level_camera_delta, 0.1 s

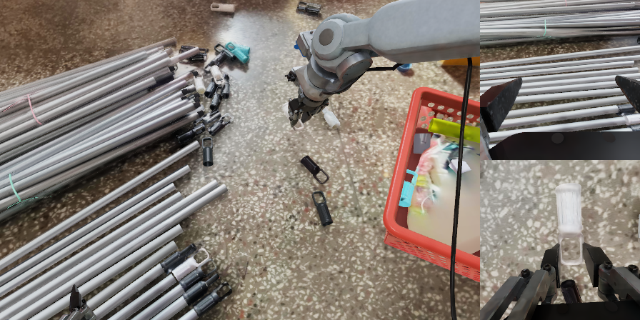R 145 635 506, -8 98 19, 94 1 35, 26. L -282 475 56, -43 57 70, 85 0 52, 101. Camera 707, 0 85 53, 100 0 0

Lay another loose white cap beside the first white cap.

R547525524500501498474
